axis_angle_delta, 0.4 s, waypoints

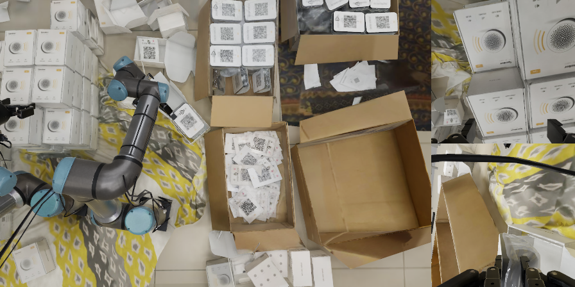R 470 -239 179, -45 -67 -59, 30 51 -81, 25. L 375 263 441, 49 1 -87, 1 100 2, 88. Camera 250 -476 1529, 10 2 -100, 18 -98 0

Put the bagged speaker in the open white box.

right position: 0.6 0.3 -3.4; rotation: -0.78 0.58 -0.24 3.1; gripper: 0.0
